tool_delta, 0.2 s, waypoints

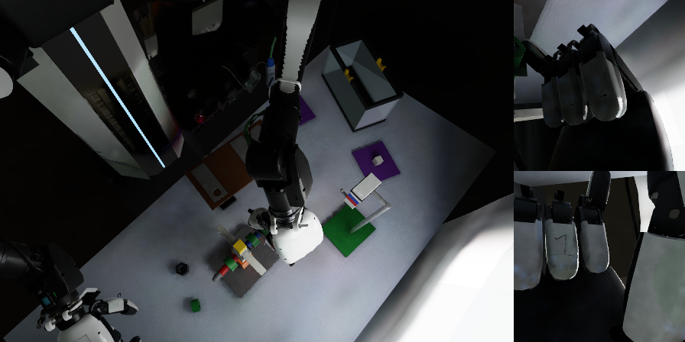R -269 783 -59, 75 63 19, -24 0 97, 43, tips 39 102 69, 40 34 75, 23 74 8, 39 72 -5, 53 72 -17. L 13 684 133, -66 74 -10, 62 47 -62, 27, tips 31 -98 71, 31 -46 74, 19 -74 9, 32 -73 -5, 47 -73 -20. Camera 857, 0 93 36, 100 0 0

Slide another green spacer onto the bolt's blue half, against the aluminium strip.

R500500500500500500505t500500500i500501500 L492500504499500500473t500500500i500500500
